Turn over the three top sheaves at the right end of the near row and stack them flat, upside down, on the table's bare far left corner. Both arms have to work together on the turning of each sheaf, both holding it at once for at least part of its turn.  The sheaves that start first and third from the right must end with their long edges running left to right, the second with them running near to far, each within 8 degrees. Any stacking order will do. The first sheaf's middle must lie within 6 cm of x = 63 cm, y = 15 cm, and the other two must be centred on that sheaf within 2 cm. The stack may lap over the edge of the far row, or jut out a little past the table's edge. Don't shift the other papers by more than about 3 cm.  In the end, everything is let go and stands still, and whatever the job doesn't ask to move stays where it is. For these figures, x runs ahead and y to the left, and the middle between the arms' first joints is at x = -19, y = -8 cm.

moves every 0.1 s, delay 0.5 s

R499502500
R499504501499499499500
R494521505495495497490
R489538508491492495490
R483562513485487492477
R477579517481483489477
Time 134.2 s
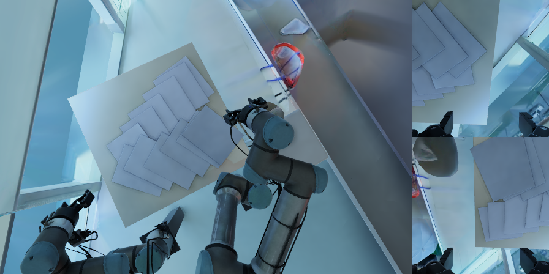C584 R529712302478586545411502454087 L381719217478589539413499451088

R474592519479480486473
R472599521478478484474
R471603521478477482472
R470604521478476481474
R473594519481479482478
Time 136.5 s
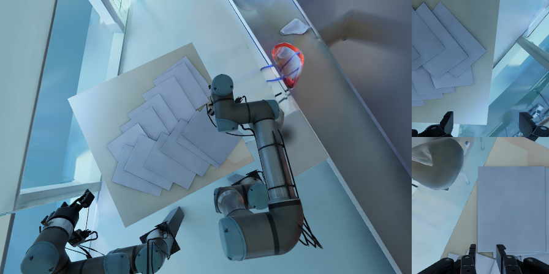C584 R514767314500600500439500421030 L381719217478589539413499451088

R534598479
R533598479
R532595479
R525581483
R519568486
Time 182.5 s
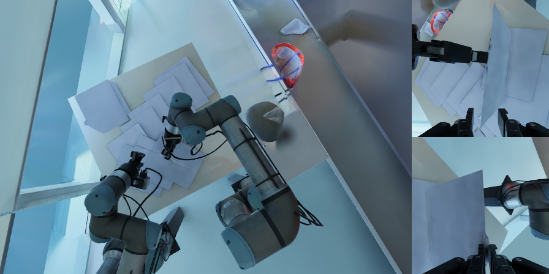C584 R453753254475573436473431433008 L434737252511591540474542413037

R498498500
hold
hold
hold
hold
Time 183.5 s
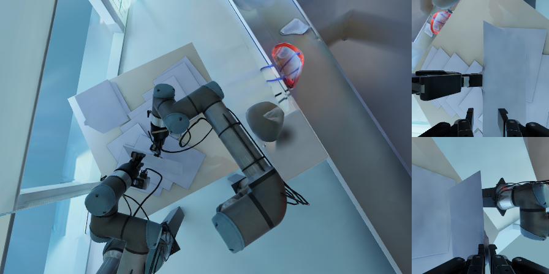C584 R447750256479571432479429433008 L434738252512591540474542413037

hold
hold
L500501500
L501503501
L502513506
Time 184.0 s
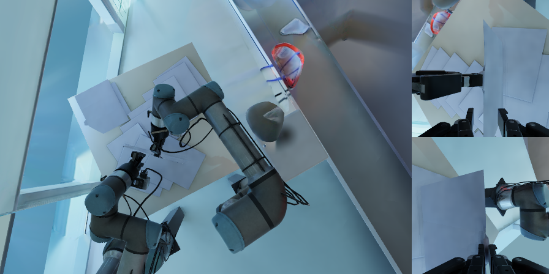C584 R447750256479571432479429433008 L434738252512591540474542413037

L504523511
L505537517
L507547522
L507550523
L507550522
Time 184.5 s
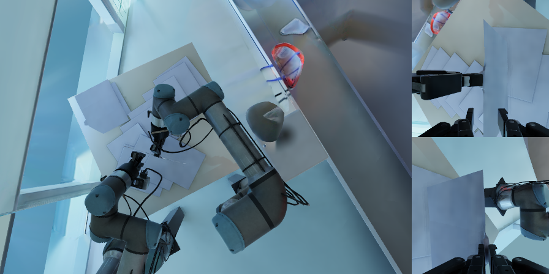C584 R447750256479571432479429433008 L434738252512591541474542413037

L506539518
L505529514
L504518510500501500463
L503510508500501500463
L502505505500501500463
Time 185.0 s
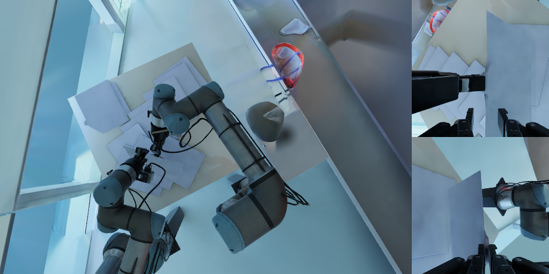C584 R447750256479571432479429433008 L436749258512591541474542413037

L502502504
L501501503500501500480
L501500502500500500491
L501500501500500500491
L501500501500500500491
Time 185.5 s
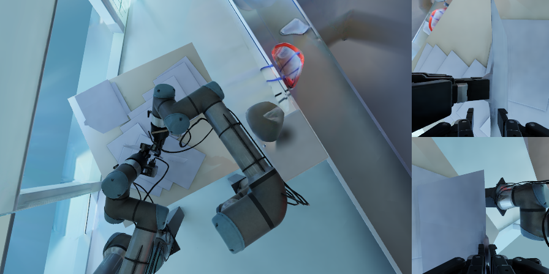C584 R447750256479571432478429433008 L437756262512591540474542413020

hold
hold
hold
hold
R499500500501500500492 L500500501
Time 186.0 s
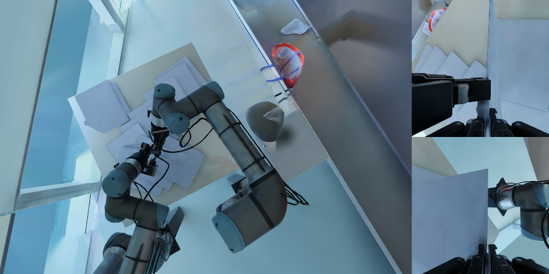C584 R447750256479571433478429433008 L437756262512591540474542413010

R498500500 L499500502501500499491
R491500503506498498492 L492499505506498498491
R485500506511497497492 L486499509511497497491
R477501510518494495492 L477498513518494495491
R470501513523493494492 L470497517523493494491
R465501516526491493492 L465496519527492493491
R462501517528491493492 L462495520529491493491
R461501518529490494492 L460495521530491494491
R460501518530490494492 L459494521531490494491
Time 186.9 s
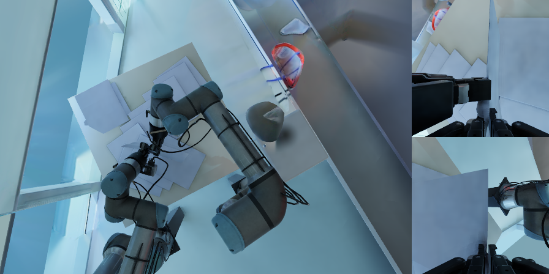C584 R445750258481575437478434428008 L435756264513588545476547415010

R460501518530490495527 L459493520531490495491
R460501517530491495527 L459493519531490496491
R463501515525492496527 L462494517526492497491
R466501514520494497527 L465494515521494497491
R471499515513496499516 L469498513513496498491
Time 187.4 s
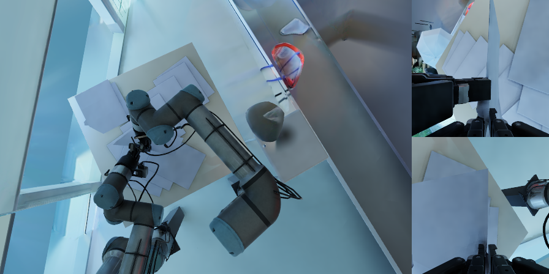C584 R434750263492591460482459411008 L425755270513571569487571430010

R475497515508498500500 L471500512508497499491
R482490523504499500500 L462503522504494500491
R488484531 L453504532503491500491
R504478537 L438507545502486500491
R518475542 L426509555501482500491
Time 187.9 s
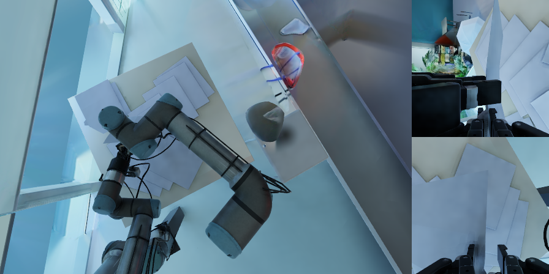C584 R423751268498599484489484402035 L413753276508549587496587452010

R540479538 L417511562501478500491
R558483532 L411512566501477500491
R572486526 L409513568501476500491
R582490521 L407514569501476500491
R586492518 L407514569500475500491
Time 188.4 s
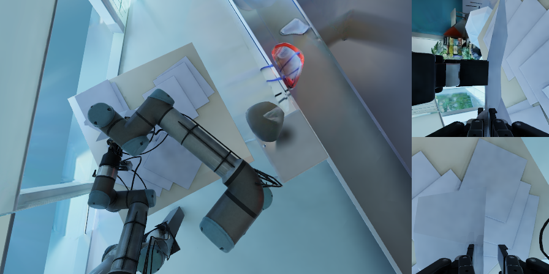C584 R420746277498599488490488401035 L399754285501545589500589455010

R588494516 L407515569500475500491
R589494516 L410517566500476500491
R590495515 L414520563500477501491
R590495515 L433532547500482500491
R590495515 L450544532499486500491
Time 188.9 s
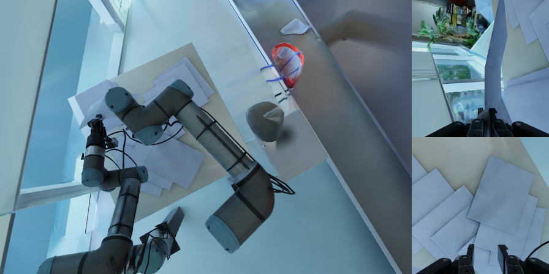C584 R439742286498599488490488401035 L372758306479545587511590457009

R590495515 L474555510497491499491
R590495515 L492562492495495498491
R581495513 L507563476493497496491
R573496512 L516564465491499495491
R553497508 L521564460489500494491
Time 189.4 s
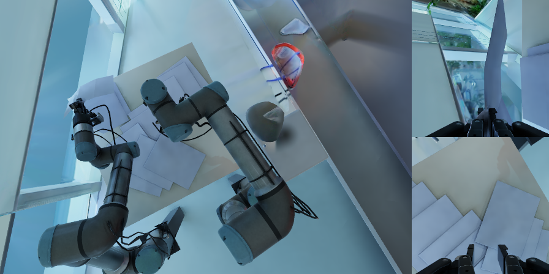C584 R466740291498599488490488401035 L348764324459545580520590460009

R536498505 L523564459488500493491
R521499502 L522564462488500493491
R511500501 L520563465488500493491
R506500500 L517560471489500494491
R503501499 L514558475490500495491
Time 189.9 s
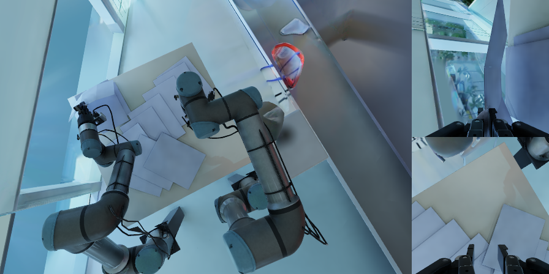C584 R490738296498599488490488401035 L347782319458551575525586456010

L511552481492500496491
L509546485494500497491
L506535490495500498527
L504526493496500498526
L503516495497500499524
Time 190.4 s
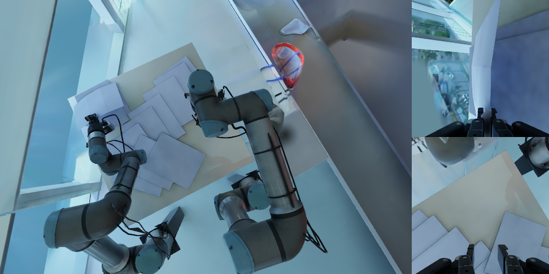C584 R495738297498599488490488401035 L353801309461562568531578446009

L502509496498500499523
L505502491499500499512
L509500485
L514496477
L518491470
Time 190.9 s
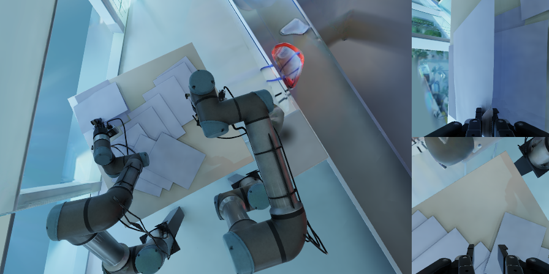C584 R496738296499599488490488401035 L355811306463566565533575442025

L521476465498501499500
L522462461496501498500
L523445458493501497500
L524433456491500495500
L525425455490500495500
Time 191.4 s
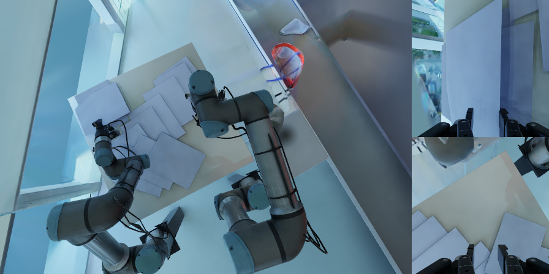C584 R495738296498599488490488401035 L357811302463567564534574442037

L525421455490500494500
L522429460491500495500
L519439465492500496500
L514457475495500497500
L510473483496500498500
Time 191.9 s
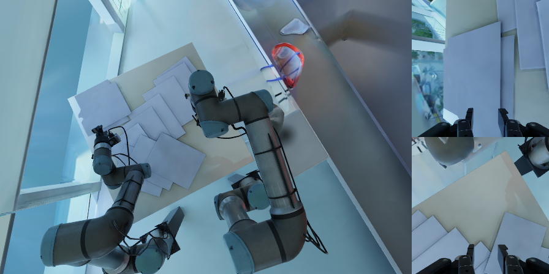C584 R495738296498599488490488401035 L363797291466572560536569437037

L506485490
L504492495
L502495498
L501497499
hold
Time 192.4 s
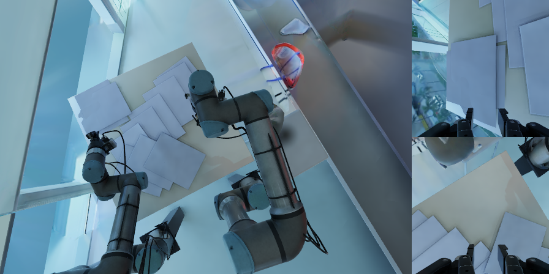C584 R495738297498599488490488401035 L369778280469578554539562432037

hold
hold
hold
hold
hold
